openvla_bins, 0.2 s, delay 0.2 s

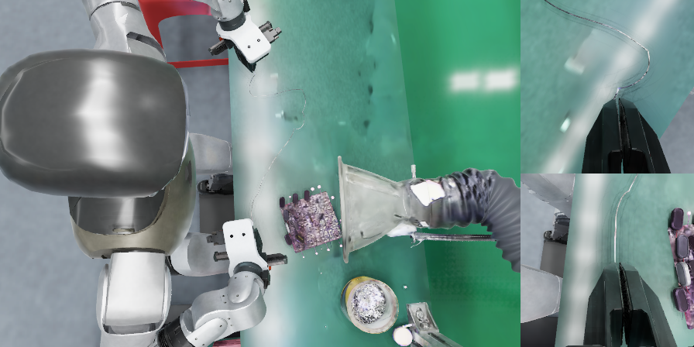R -12 113 707, 8 -48 88, 97 -18 -19, 1. L -18 -214 757, 28 51 81, -82 57 -8, 0. Camera 741, 0 -16 -99

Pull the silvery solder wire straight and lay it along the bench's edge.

127 137 127 126 122 131 0 125 122 130 129 131 144 0
